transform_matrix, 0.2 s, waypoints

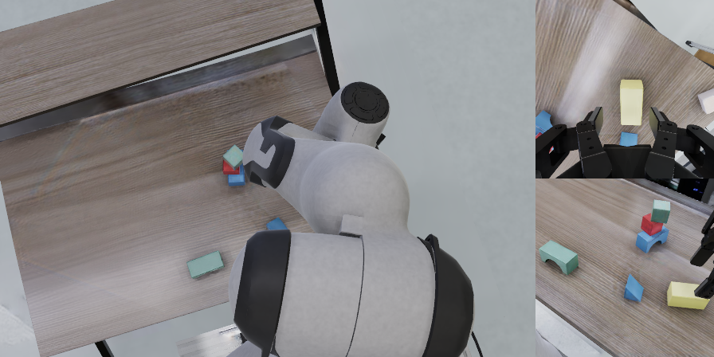R 271 -112 66, -9 20 -98, -86 -50 -2, 53. Camera 46 40 1364, 19 -6 -98, -29 -96 0
matrix: 0.494 -0.865 -0.090 0.271 -0.842 -0.502 0.195 -0.112 -0.214 -0.021 -0.977 0.066; gripper: 0.053

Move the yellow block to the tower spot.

matrix: 0.504 -0.857 -0.106 0.262 -0.838 -0.515 0.181 -0.109 -0.210 -0.002 -0.978 0.034
